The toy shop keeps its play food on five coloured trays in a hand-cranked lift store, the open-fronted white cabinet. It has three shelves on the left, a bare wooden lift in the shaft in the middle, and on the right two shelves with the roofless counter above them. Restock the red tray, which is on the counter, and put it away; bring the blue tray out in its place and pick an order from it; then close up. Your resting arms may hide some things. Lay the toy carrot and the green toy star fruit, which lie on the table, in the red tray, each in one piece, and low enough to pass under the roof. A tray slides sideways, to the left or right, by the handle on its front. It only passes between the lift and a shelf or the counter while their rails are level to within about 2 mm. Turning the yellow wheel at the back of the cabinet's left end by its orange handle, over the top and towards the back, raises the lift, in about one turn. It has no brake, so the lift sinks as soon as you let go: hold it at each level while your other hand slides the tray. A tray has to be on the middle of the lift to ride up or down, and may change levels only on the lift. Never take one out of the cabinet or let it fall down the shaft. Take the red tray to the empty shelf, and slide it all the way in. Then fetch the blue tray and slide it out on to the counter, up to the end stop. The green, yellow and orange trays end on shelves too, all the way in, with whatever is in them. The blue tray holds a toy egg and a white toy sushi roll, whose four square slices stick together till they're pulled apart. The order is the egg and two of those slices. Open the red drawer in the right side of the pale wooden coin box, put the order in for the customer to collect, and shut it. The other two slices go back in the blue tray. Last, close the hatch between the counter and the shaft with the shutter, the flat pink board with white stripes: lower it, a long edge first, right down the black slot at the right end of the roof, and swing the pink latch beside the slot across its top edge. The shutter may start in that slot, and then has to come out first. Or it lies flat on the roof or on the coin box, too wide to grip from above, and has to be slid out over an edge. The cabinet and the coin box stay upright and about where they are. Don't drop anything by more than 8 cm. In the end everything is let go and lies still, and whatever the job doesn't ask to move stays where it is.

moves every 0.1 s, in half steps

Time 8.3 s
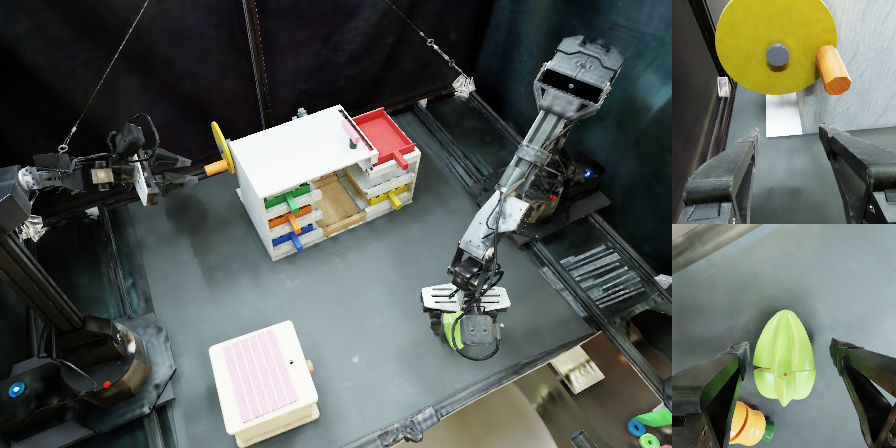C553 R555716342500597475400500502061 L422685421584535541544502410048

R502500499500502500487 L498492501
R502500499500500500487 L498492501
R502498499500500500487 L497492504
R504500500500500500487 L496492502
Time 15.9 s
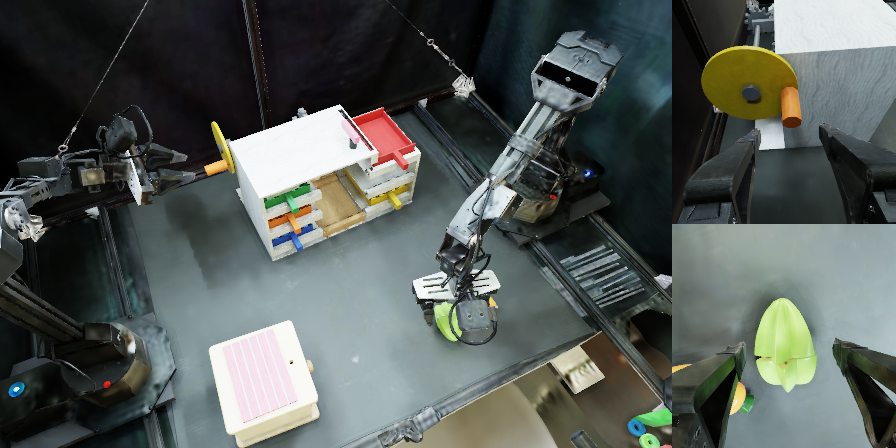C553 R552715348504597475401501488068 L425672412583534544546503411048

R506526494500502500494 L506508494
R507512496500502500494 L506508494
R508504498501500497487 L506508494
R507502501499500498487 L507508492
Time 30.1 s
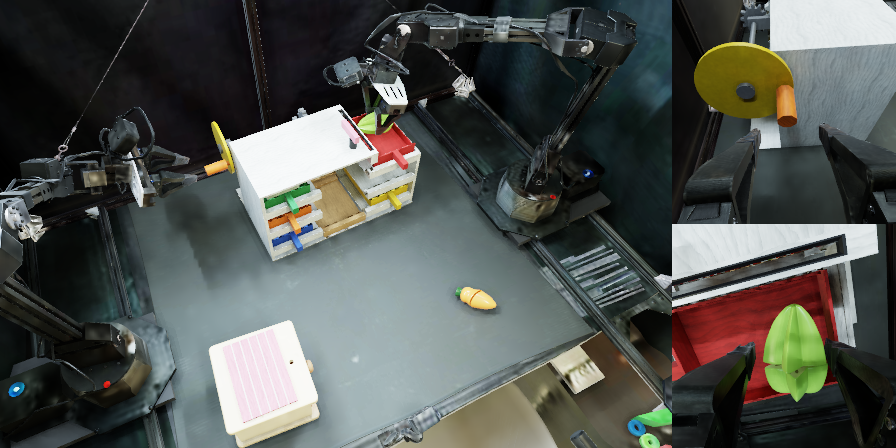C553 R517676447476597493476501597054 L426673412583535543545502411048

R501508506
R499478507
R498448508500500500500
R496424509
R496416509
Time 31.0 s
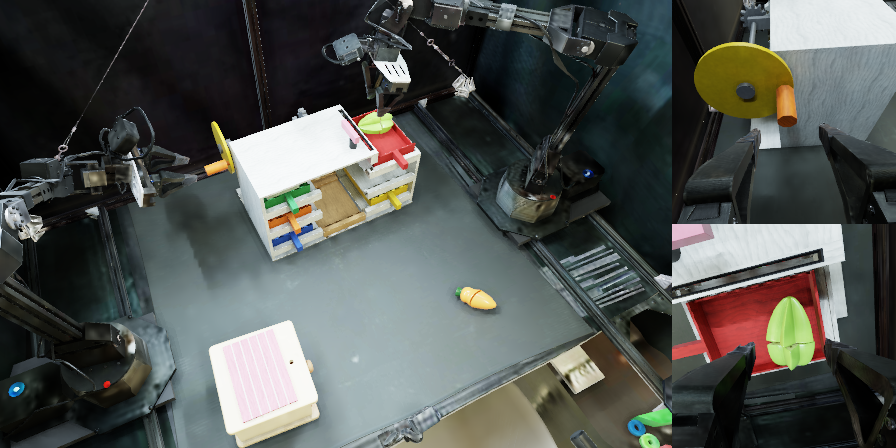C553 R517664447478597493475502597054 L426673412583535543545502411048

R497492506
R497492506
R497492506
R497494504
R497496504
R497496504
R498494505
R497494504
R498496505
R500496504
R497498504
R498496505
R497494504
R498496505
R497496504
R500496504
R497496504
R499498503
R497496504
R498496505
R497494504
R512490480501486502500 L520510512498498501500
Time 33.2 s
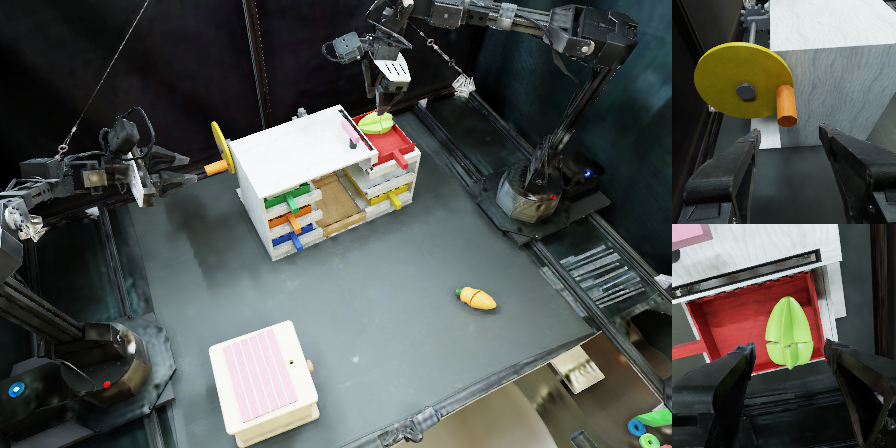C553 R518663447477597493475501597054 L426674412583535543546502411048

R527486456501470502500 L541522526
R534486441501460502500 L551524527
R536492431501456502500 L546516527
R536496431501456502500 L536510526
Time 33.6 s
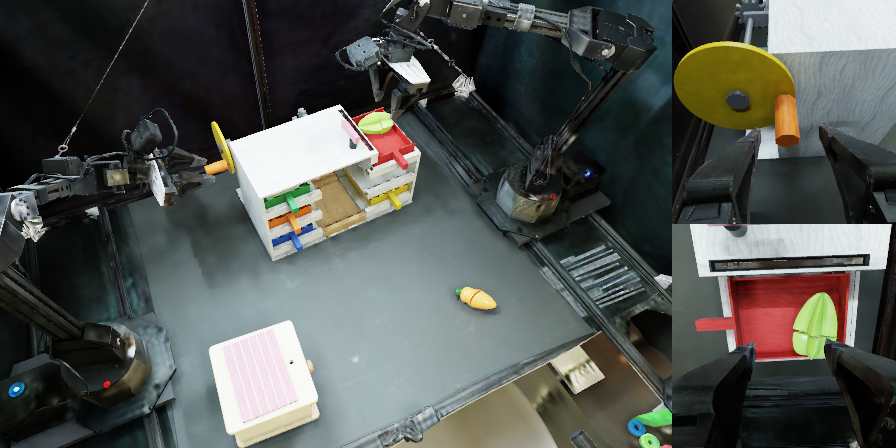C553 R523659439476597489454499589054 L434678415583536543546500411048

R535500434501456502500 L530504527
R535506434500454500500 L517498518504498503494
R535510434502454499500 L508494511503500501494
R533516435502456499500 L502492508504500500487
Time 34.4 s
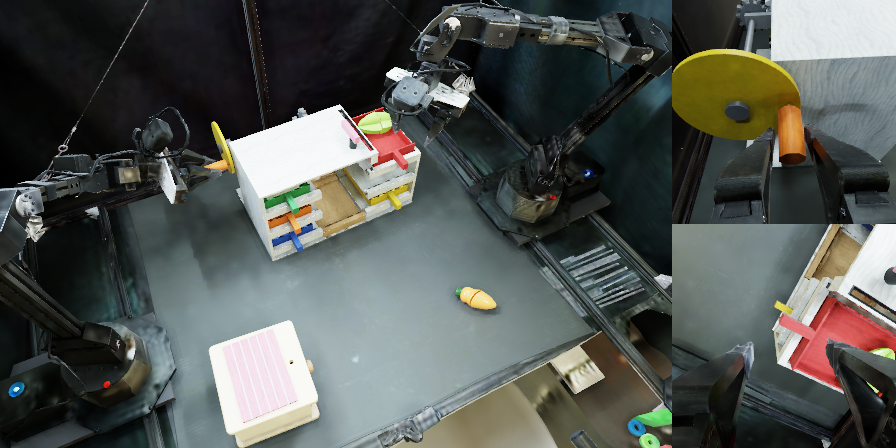C553 R534660418482596481415494552057 L437679418583536544547501411022

R532532437501456497500 L500492504503500501487
R534536436501454497500 L498494505502500499489
R534538436500454496500 L500494504503500501494
R535540438500454496505 L498494505503500501494
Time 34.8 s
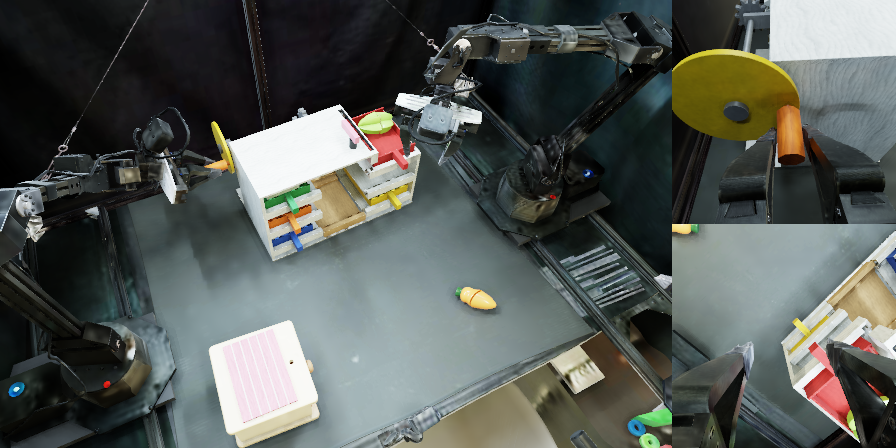C553 R540665407488597477404494526058 L437679418583536544546501411020

R535542438499456494505 L498492505502500499494
R532546437499454494505 L498492505503500501504
R533546439501454493500 L498492505
R533548439501456493500 L500492504
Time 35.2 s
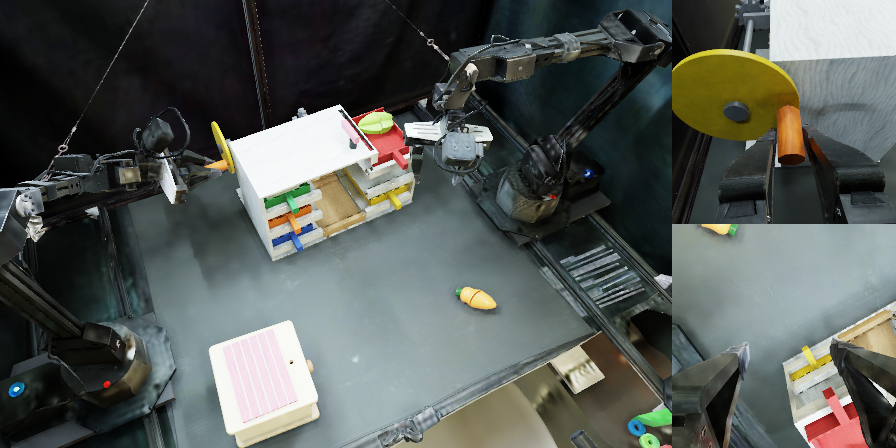C553 R545670397495597475400494499063 L437679418583536544546501411020

R535552438500456491500 L498494505
R535552443502454490500 L498492505
R537552442502454490500 L498490505
R536552444502454492500 L500492504
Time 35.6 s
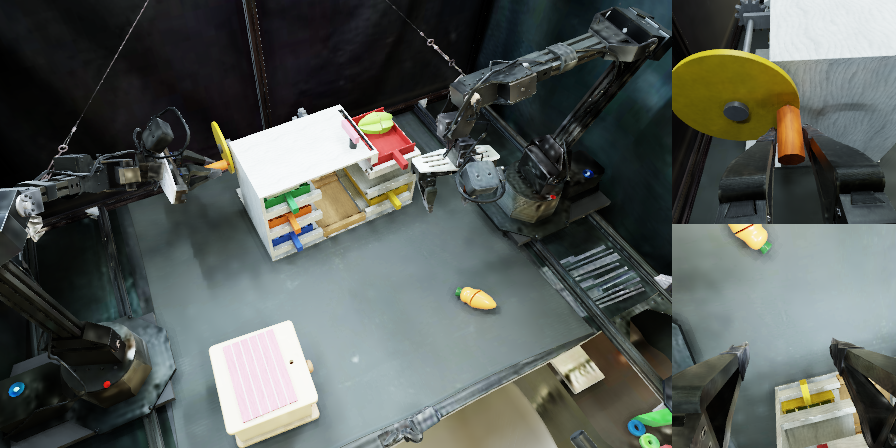C553 R551677387504597475404496472063 L437679418583536543546501411020

R536552444501456493500 L498494505
R535552447501456493506 L498494505
R536552449502456492505 L498494505
R534552450502454492500 L498492505
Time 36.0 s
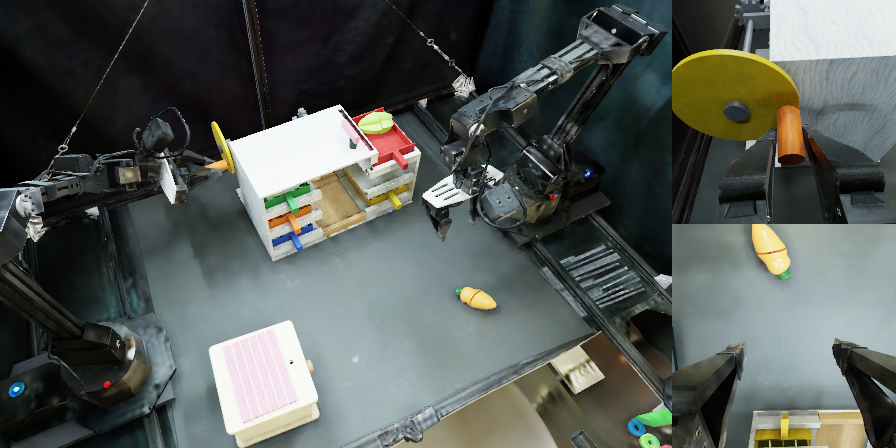C553 R555684378511597477415497447068 L437679418583536543546501411020

R535552452502454492500 L498492505
R536554456503456494500 L498492505
R535554459503456494500 L498492505
R527540474503470494500 L498492505
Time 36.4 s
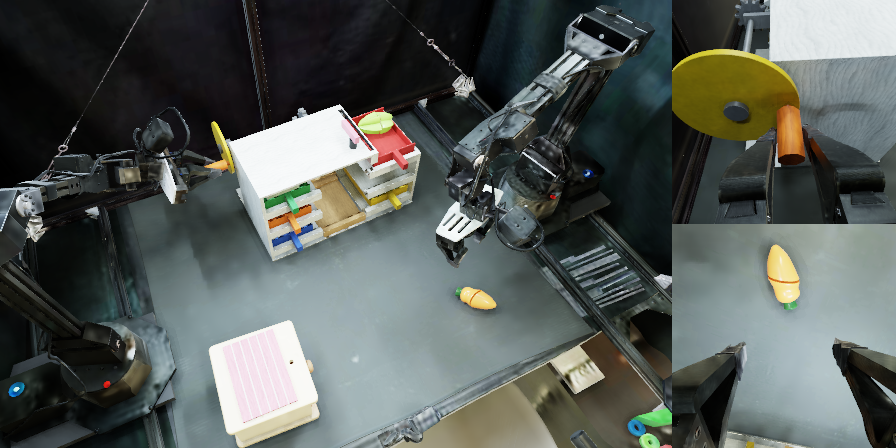C553 R560690370517597481432498427068 L437679418583536543546501411020

R522538482503474494500 L498494505
R521538484504474495500 L498492505
R522538482503472496500 L500492504
R518530488503480496500 L498494505
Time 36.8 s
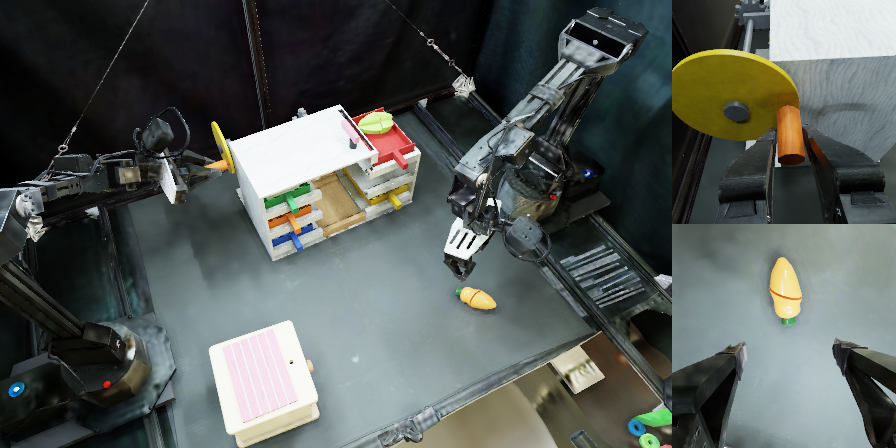C553 R562694367520597484443499418068 L437679418583536543546501411020

R515528494504484495500 L498494505
R516528496504484495500 L498492505
R516528496504484495500 L498494505
R516526496504484495500 L498494505
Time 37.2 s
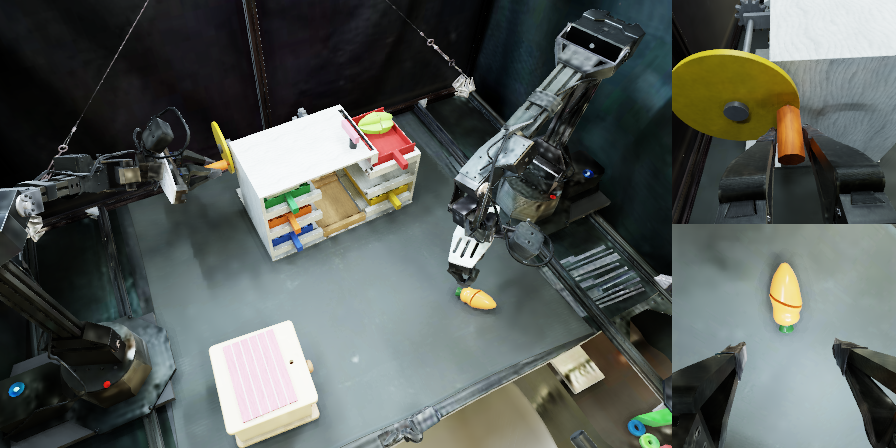C553 R563697366521597487450499414068 L437679418583536543546501411020

R515526499504484495500 L500492504
R514526497504484495500 L498494505
R512524498504486495500 L498494505
R512518501503492496500 L498494505
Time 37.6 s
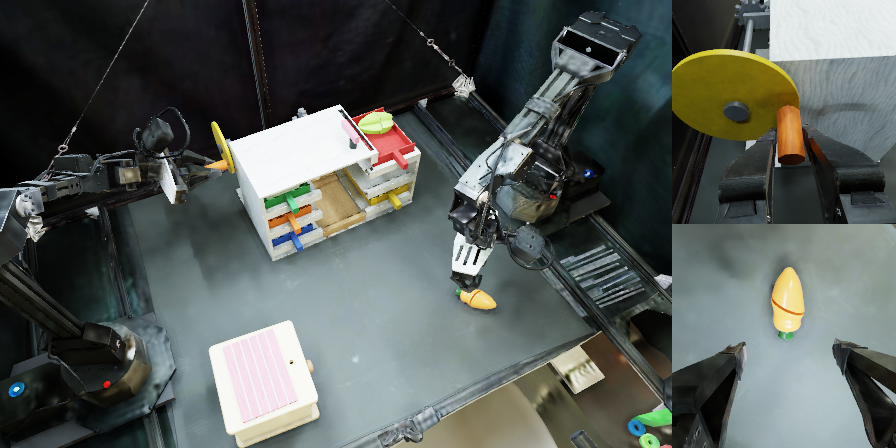C553 R564699365523597489456500410068 L437679418583536543546501411020

R509514500503494496500 L500492504
R508512502 L500492504
R511510503 L498492505
R508510502 L498492505
R511510503 L500492504
R510510502 L498492505
R510510502 L498492505
R508510502 L498492505
R509510504 L498494505
R509510504 L498492505
R511512503 L500492504
R509510504 L498492505
R508510502 L500494504
R508510502 L498494505
R509510504 L498494505
R509510504 L498494505
R508510502 L498494505
R508510502 L498494505
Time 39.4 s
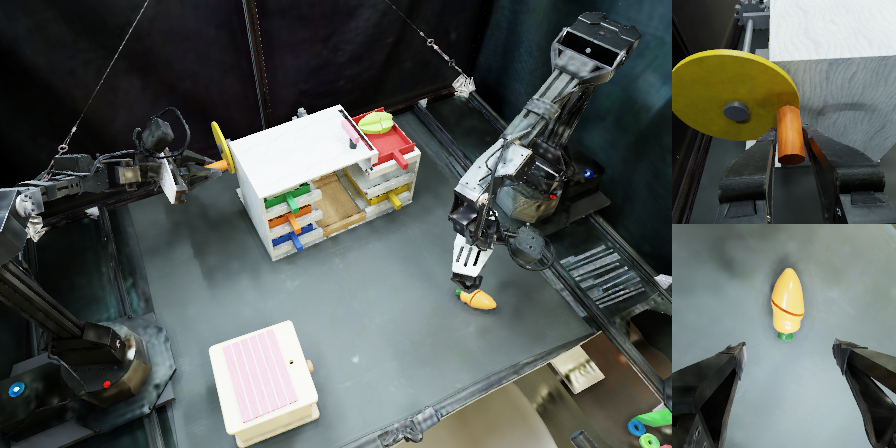C553 R564700365523597489457500410068 L437679418583536543546501411020

R509510504 L498492505
R508510502 L500492504
R508510502 L500494504
R508510502 L498494505
R508510502 L498494505
R508510502 L500492504
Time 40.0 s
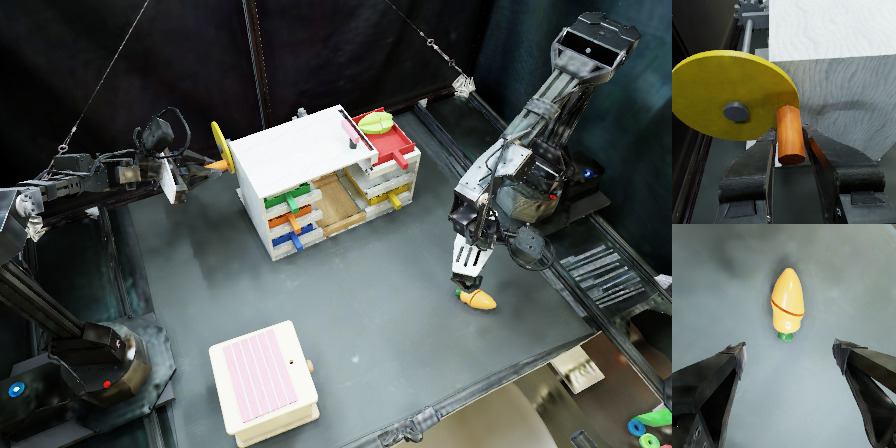C553 R564700365523597489457500410068 L437679418583536543546501411020

R512538501503502496500 L497486504
R512564496504508495500 L497480504
R513568495503508496500 L494464510
R514562497503506496500 L489448517
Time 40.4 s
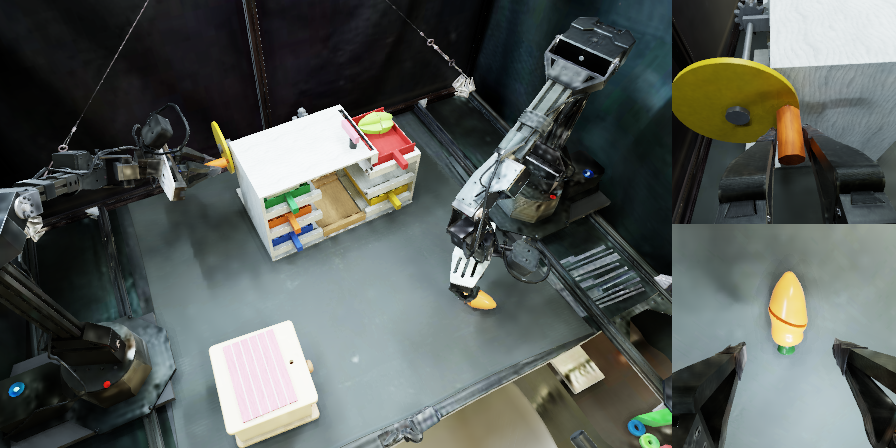C553 R565708364524597490454502411068 L437676418583537542545500411020

R512552498 L484444529
R513548500 L479446536
R513542500 L474458545
R514538501 L472472549
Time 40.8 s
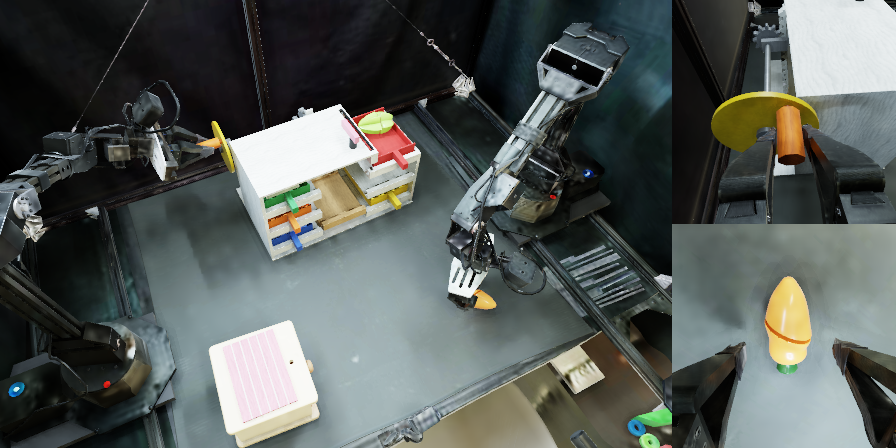C553 R566716363524597490453502412068 L434668424583536543545502411020

R510526502501500497494 L470488550
R509514504501500497494 L470500550
R509508504501500497487 L471516547
R507506505502500499487 L473526544
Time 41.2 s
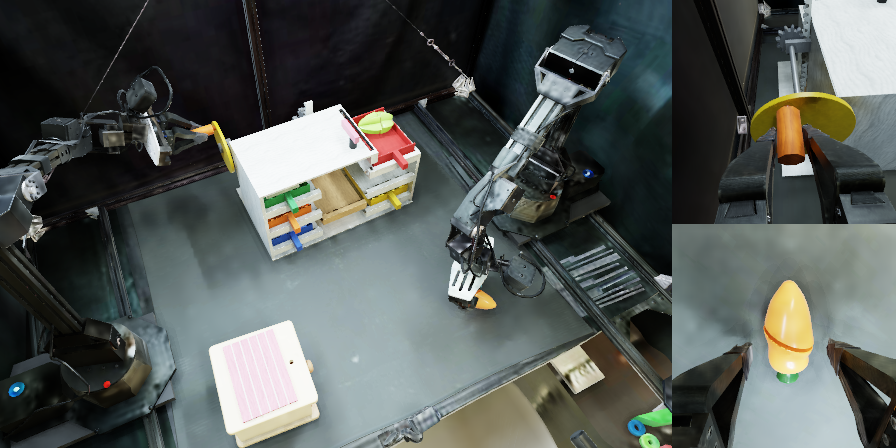C553 R566718363524596489453502412055 L430668433583535543546502411020

R507504505502500499487 L476538536
R507504505502498499487 L479546529
R507506505502500499487 L485554519
R507504505502500499487 L490560510
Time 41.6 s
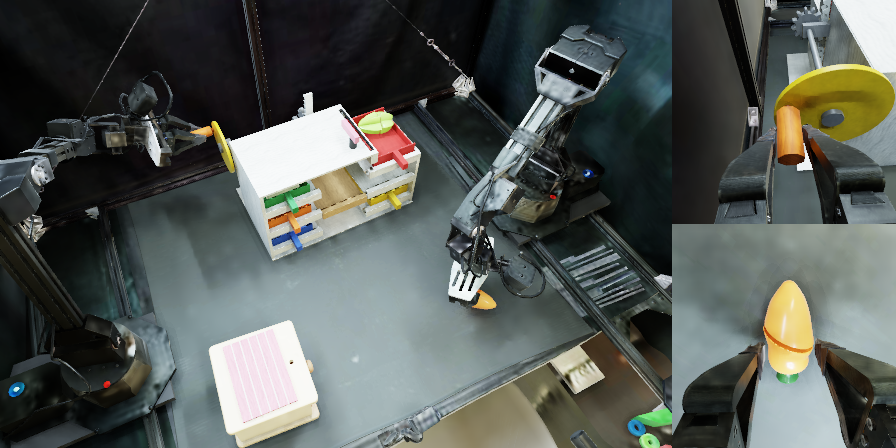C553 R566718363524597489453502412037 L427676438583535544546502411020

R507504505501500497487 L498558496
R507504505501500497487 L501560486
R508504507503500496487 L508556473
R506504506502500499494 L514552463
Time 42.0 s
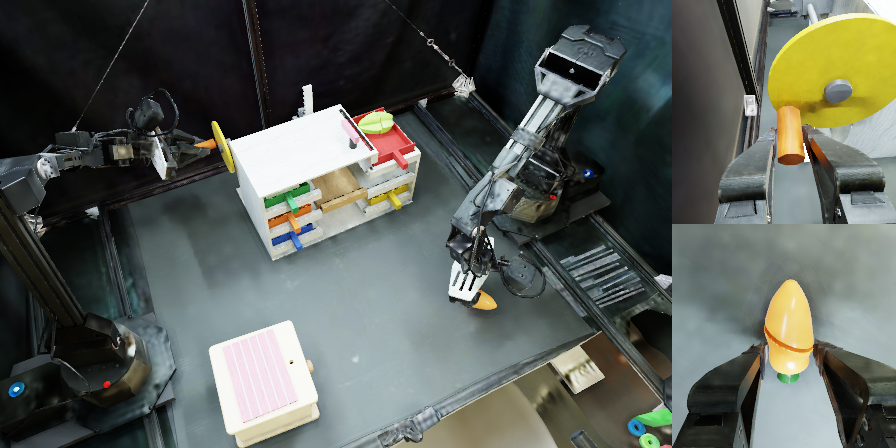C553 R567718363524596489453502412035 L428684437583535544546504411020

R498480505502500499494 L518544454
R493454504500500500494 L524536447495498498500
R486436503498502501504 L526520443
R483432502 L526506443
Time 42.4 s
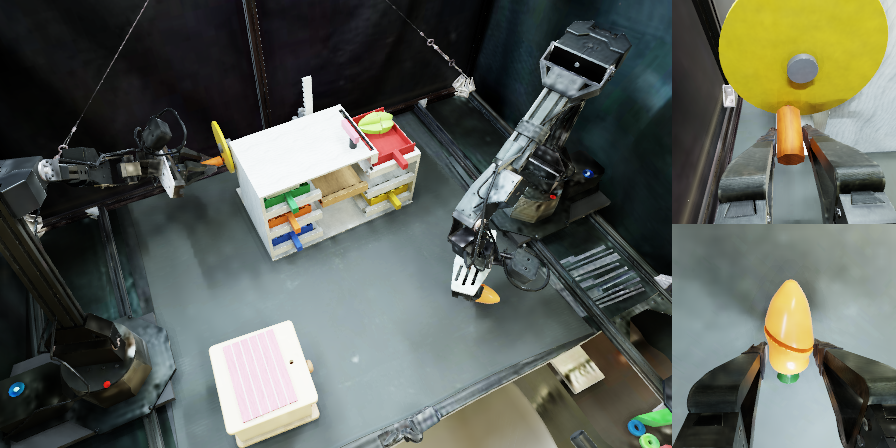C553 R567711364525596490454503411035 L431690430582535544547502412020

R486452503 L519500458
R489474501 L516490462
R491486500 L517482464
R490490498 L517478464
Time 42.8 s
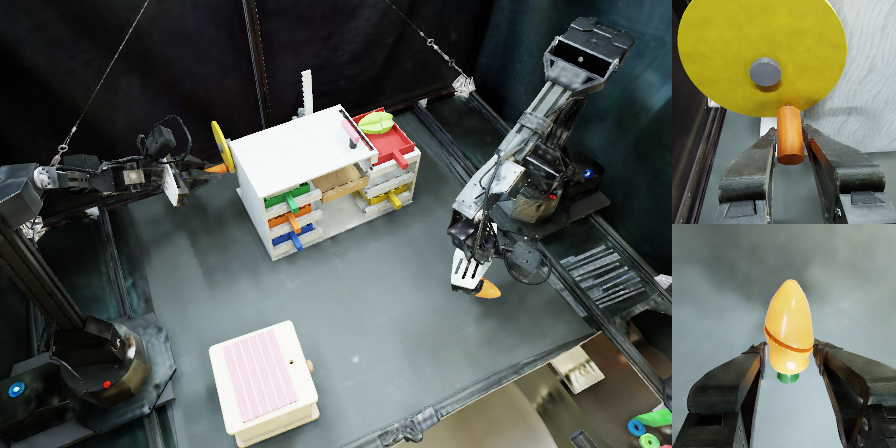C553 R566708364526596490454503411035 L434689424582536544547501412020

R490490498 L509482475
R492492498 L508480480
R492492498 L507478483
R493492499 L507478483
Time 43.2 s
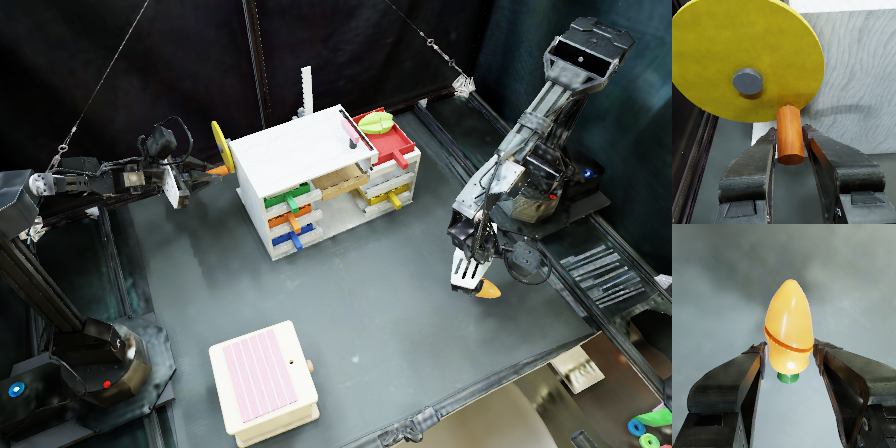C553 R566708364525596490454503411035 L435687421582536544547501412020

R490492498 L506476486
R492492498 L504478486
R490492498 L506478486
R492492498 L503480489
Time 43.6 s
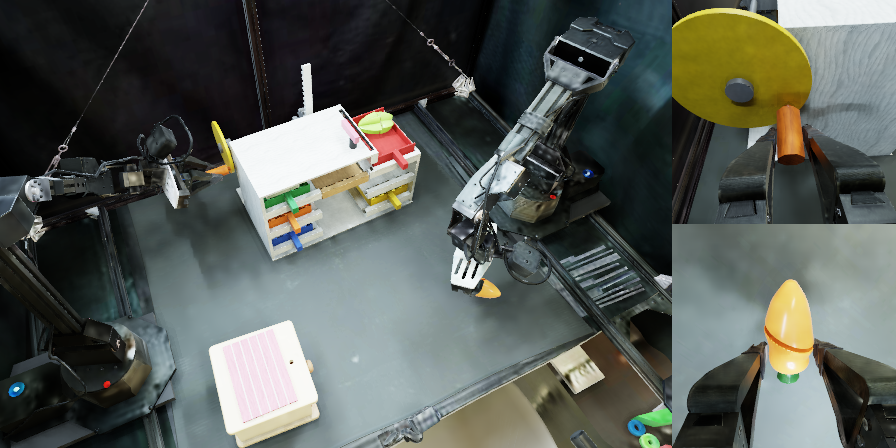C553 R566708364525596490454503411035 L436685420582536544546501411020

R490492498 L502482492
R493494499 L501488493
R493492499 L500490496
R492492498 L500492496
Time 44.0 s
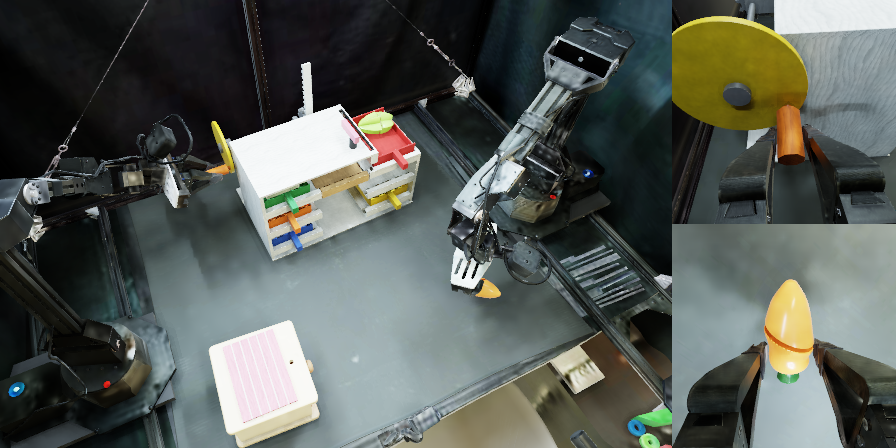C553 R566708364525596490454503411035 L437684419582536544546501411020

R490492498 L501492497
R493492499 L500492496
R492492498 L499494498
R490492498 L499496498
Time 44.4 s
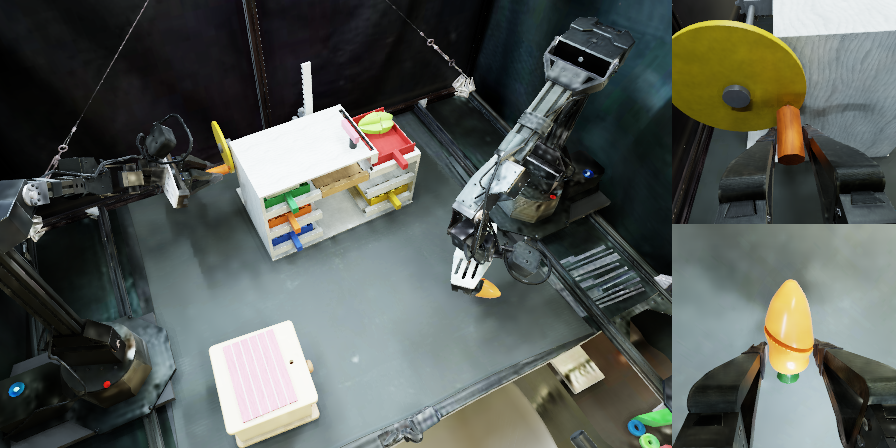C553 R566708364525596490454503411035 L437684419582536544546502411020

R491492500 L499496498
R490492498 L499494498
R493492499 L499496498
R493492499 L499496498
R490492498 L499496498
R493492499 L499496498
R493492499 L499496498
R492492498 L499496498
R493492499
R490492498
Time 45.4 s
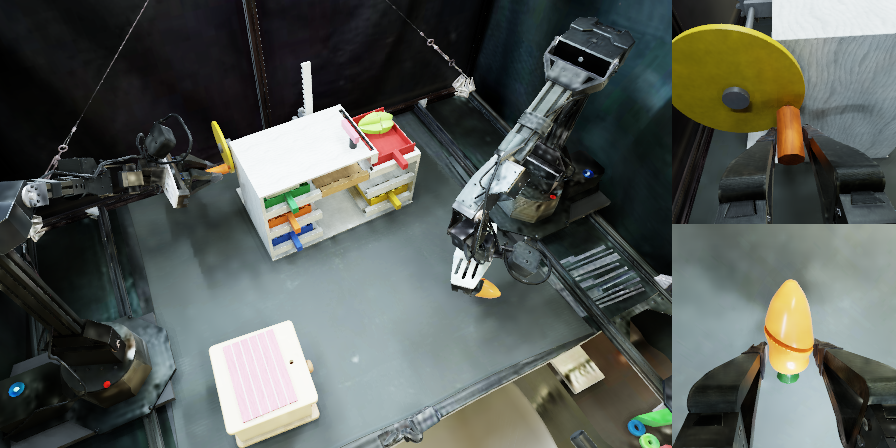C553 R566708364525596490454503411035 L437683419582536544546502411020

R493492499
R492492498
R492492498
R493492499
R493492499
R493492499
R493494499
R482478514501518502500
R474464528504534500500
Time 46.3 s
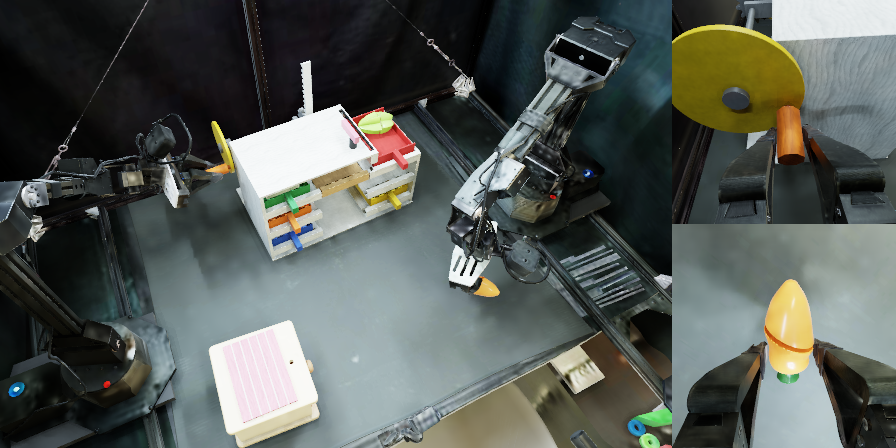C553 R565706365525596490449504414035 L437683419582536544547502412020

R466456538506544499500
R464454539506544499500
R465454541507544501500
R466454538507544501500
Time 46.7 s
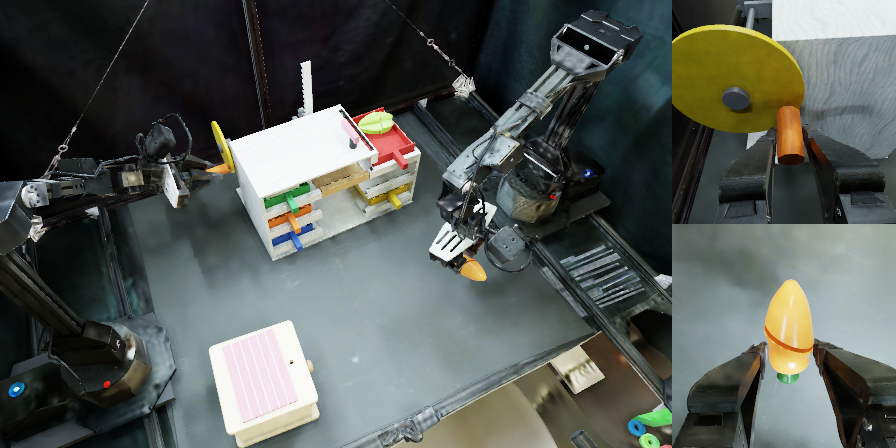C553 R559699372523597488427509432035 L437683419582536544547502412020

R467456540507544501500
R469458539506544499500
R467456540505544502500
R469456539505546502500
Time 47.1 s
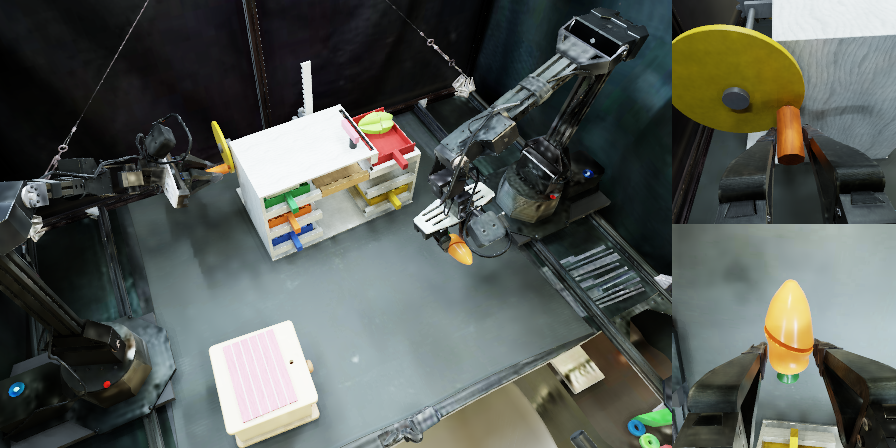C553 R555692379520597487411512455035 L437683419582536544547502412020

R470456541504546503500
R470458541505544502500
R470458541504544503500
R470458541504544503500
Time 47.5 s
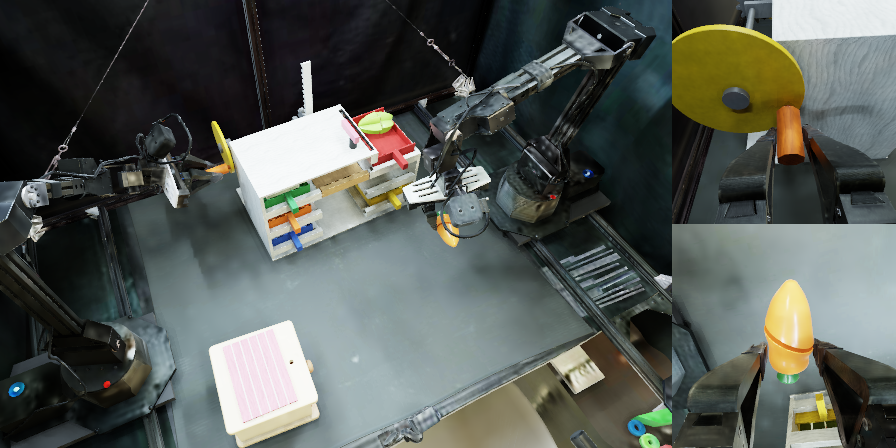C553 R550685386515598486402513482035 L437683419582536544547502412020

R470458541505546504500
R470458541505546504500
R470458541503544505500
R471460543503544505500
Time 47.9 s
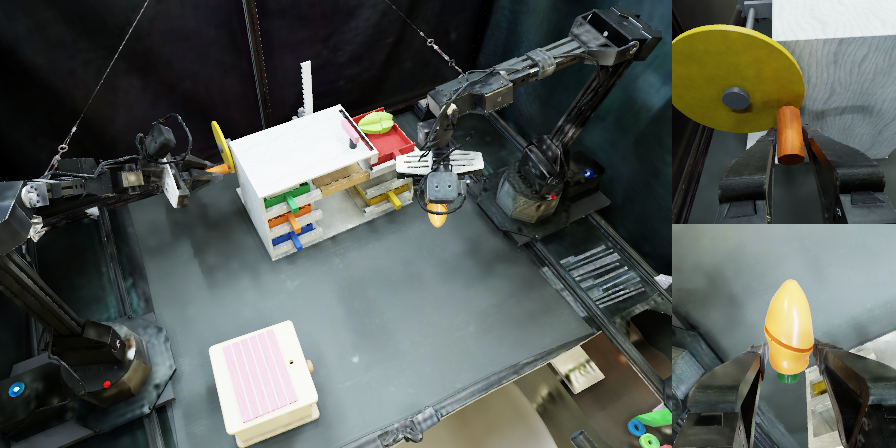C553 R545679394510599486401511511035 L437683419582536544547502412020

R471460543504544507500
R471460543504546507500
R472460542502544508500
R473460544502544508500
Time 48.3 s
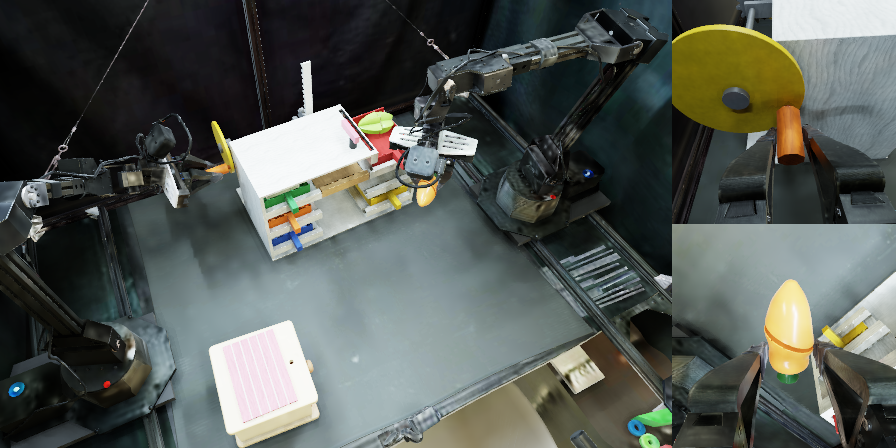C553 R541673401503599487408508538035 L437683419582536544547501412020

R472462545502546508500
R473462544502546508500
R474464545500544509500
R474464545500544509500
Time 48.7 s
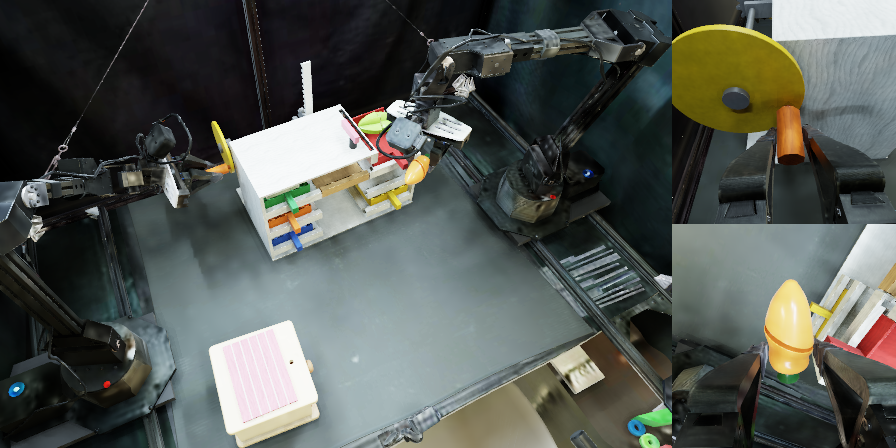C553 R538667409496599488422504562035 L437683419582536544547501412020

R474466545500546509500
R474468545502546508500
R475470547502546508500
R475472547502544508500
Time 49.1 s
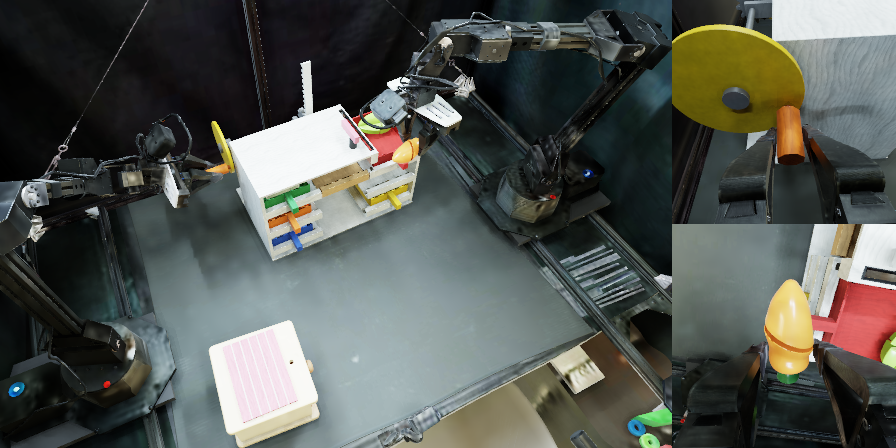C553 R534663416490599492443501582035 L437683419582536544547501412020

R477474546501544511500
R477476546500544509500
R477478546501544511500
R477480546501546511500
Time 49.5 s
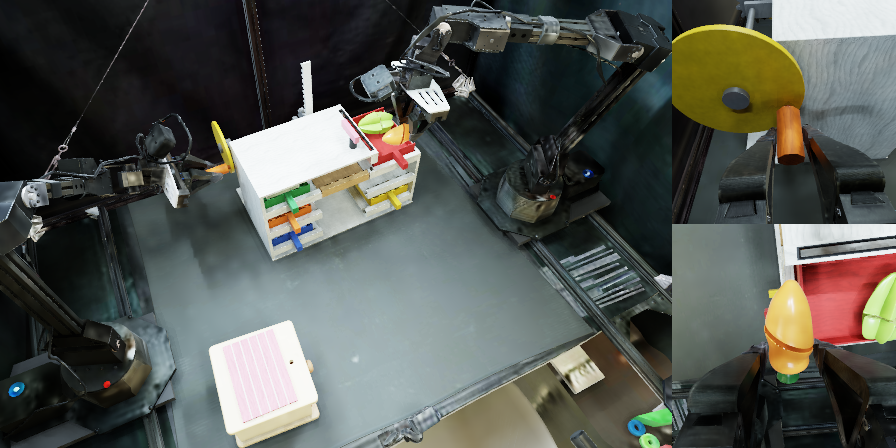C553 R532660424485599496467499594035 L437683419582536544547501412020

R476486544501546511500
R478488544500544509500
R480494543500544509500
R479502541499544507500
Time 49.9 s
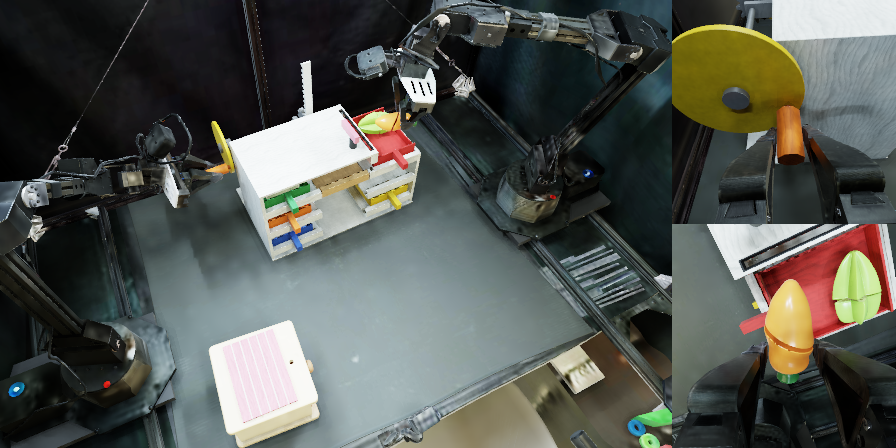C553 R529659430480598501495498600035 L437683419582536544547501412020

R480510535499542507500
R484514529500536504500
R490518524501530502500
R493516517500518500500
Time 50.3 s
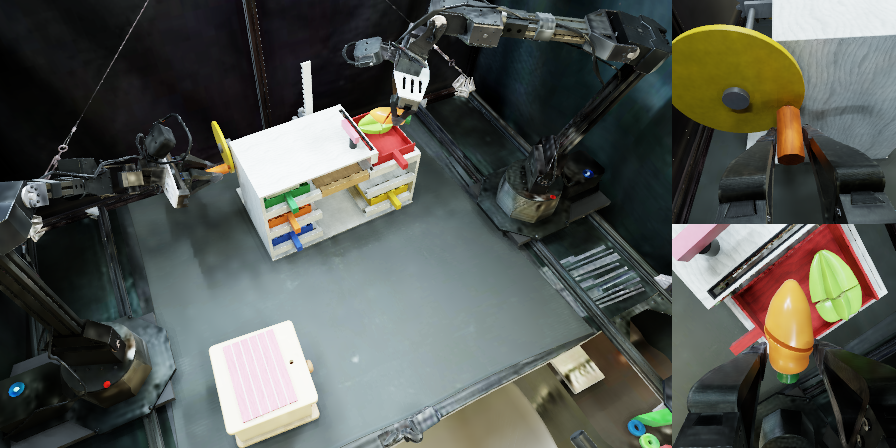C553 R527660434477597505516499599035 L437683419582536544547501412020

R494516514500514500500
R496520514500516500500
R496520514500520500500
R496522514500520500500
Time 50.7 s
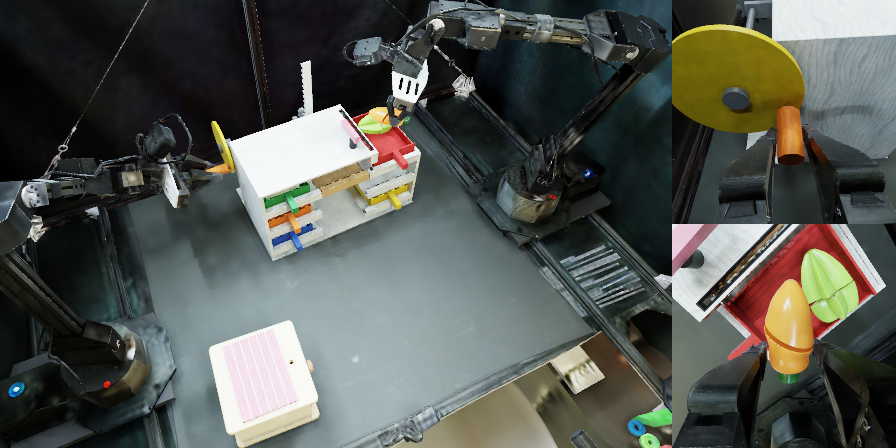C553 R527662435477597507526499597035 L437683419582536544547501412020

R495522512500518500500
R496516509500512500500
R496512509
R498510508
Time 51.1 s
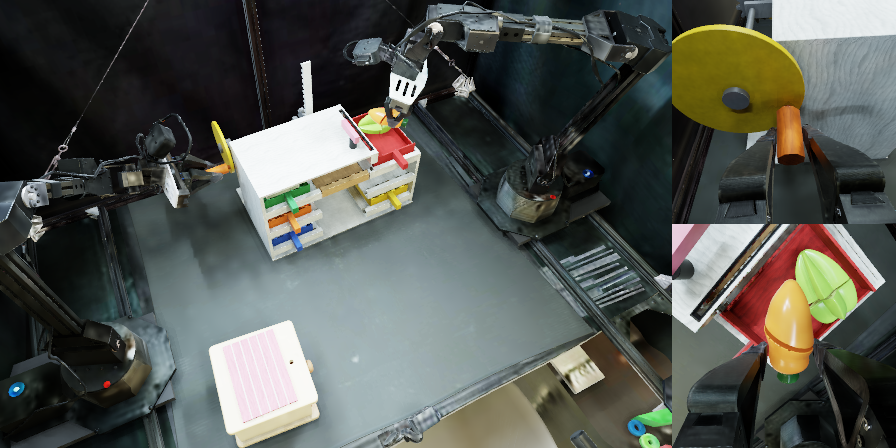C553 R526663436477597508531500595035 L437683419582536544547501412020

R499510507
R497508506
R498508505
R498508505
R498508505
R497508506
R498508505
R497508506
R498508505
R498508505
R498508505
R497508506
R498508505
R498508505
R498508505
R499508507
R498508505
R498508505
R499508507
R498508505
R498508505
R499508507
R490524498501500497500
R483540493501498497500
R485550490
R487548489
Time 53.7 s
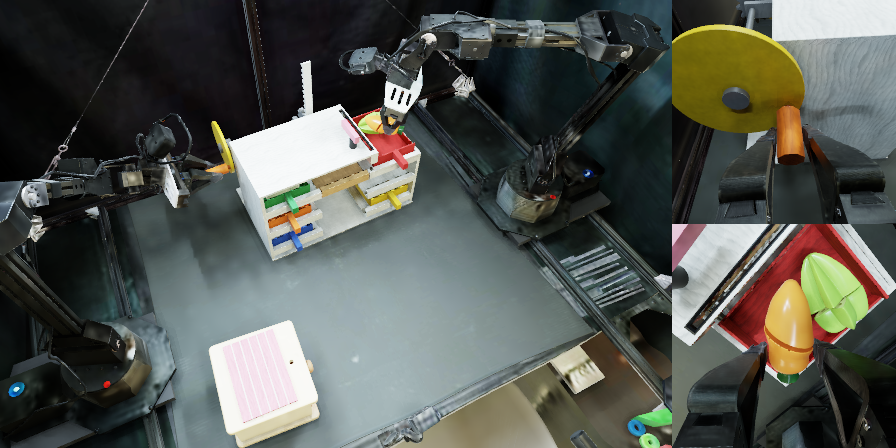C553 R524668435478597507531500595035 L437683419582535544547501412020

R494544492
R496542497
R497542499
R499542498
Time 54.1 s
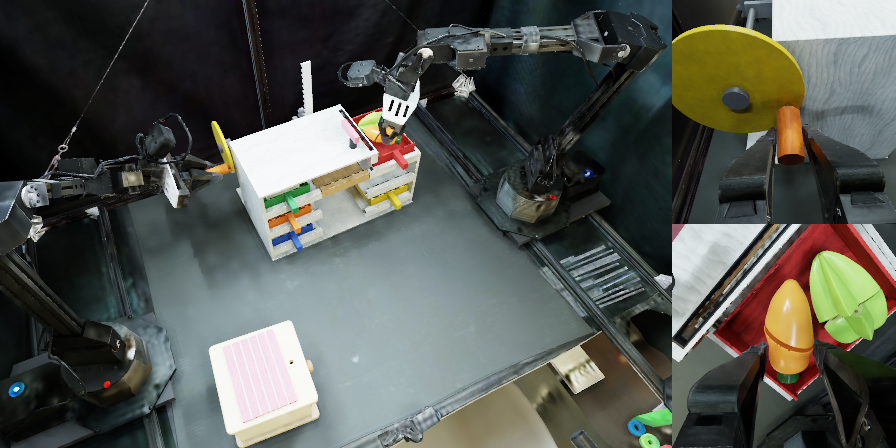C553 R524674435478597507531500595035 L437683419582535544547501412020

R499530498502498499514
R499518498500498500509
R497510499
R497508499
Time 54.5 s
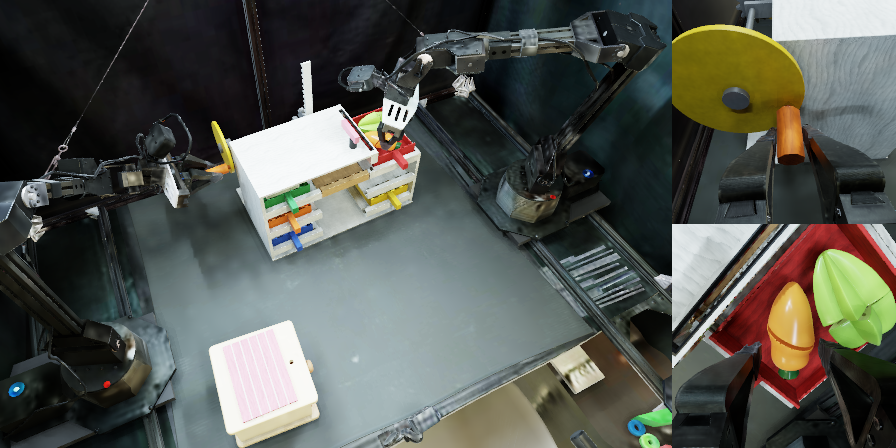C553 R524676435478597507531500595044 L437683419582535544547501412020

R498508501
R500508500
R498478501
R496448502
R492424502
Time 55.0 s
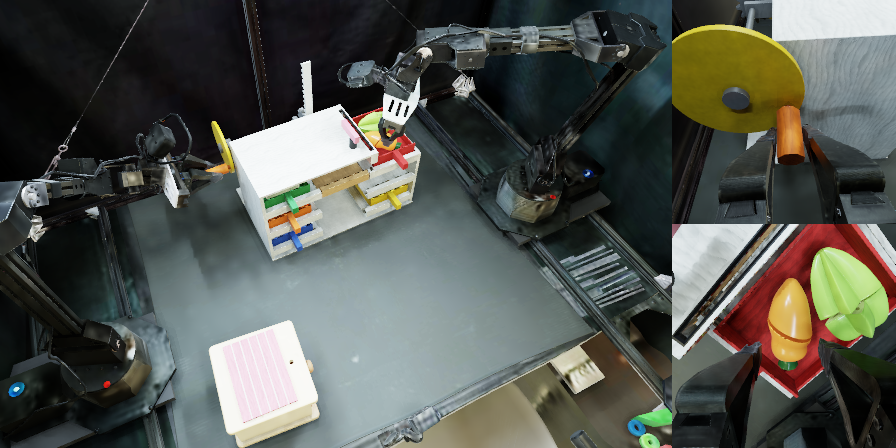C553 R524672435479598507531500595044 L437683419582535544547501412020

R493416504
R495442503
R495468503
R495486503
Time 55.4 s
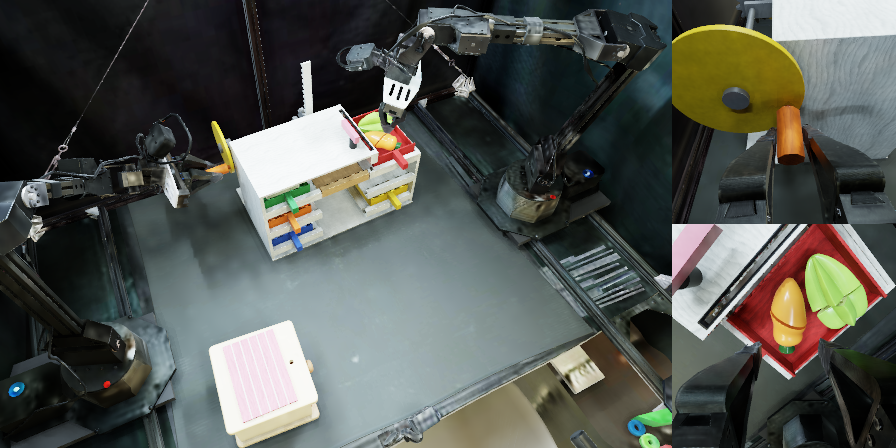C553 R524664435480598507531500595044 L437683419582535544547501412020

R493488504503500505500
R495490503
R494490501
R495490503
R493492504
R493490504
R493490504
R493492504
R493492504
R494492501
R493492504
R493492504
R494492501
R495492503
R495490503
R492492502
R494492501
R495492503
R493492504
R493490504
R493492504
R495492503
R501490488510510510500
R507488471520522516500
R510492456525524521500
